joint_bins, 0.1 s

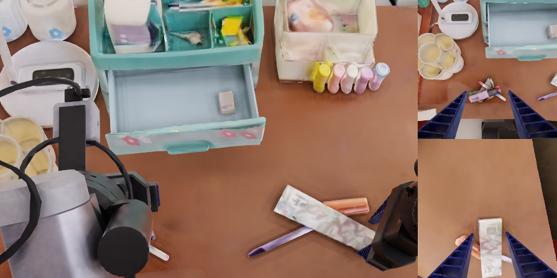R joints -33 -57 41 -100 -62 67 72, 357 -229 20, 9 14 -98, -84 54 0, 54. L joints -64 58 -55 -131 46 93 7, 404 134 210, 56 -1 -83, -1 -100 1, 68. Camera 143 38 859, 43 -5 -90, -11 -99 0

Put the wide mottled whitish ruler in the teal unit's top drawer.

128 129 128 129 129 127 128 135 128 128 128 128 128 128 128 168
